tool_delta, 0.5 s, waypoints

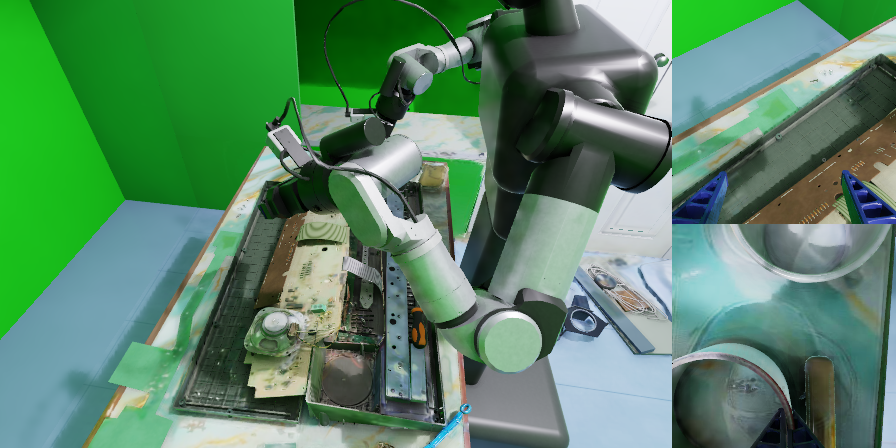R 104 661 1030, -37 93 3, 7 -1 100, 3. L -114 454 563, -60 55 58, 70 1 71, 68. Camera 702, 0 68 73, 100 0 0

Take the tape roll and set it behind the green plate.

R521497451500500500497 L502516514496500503464
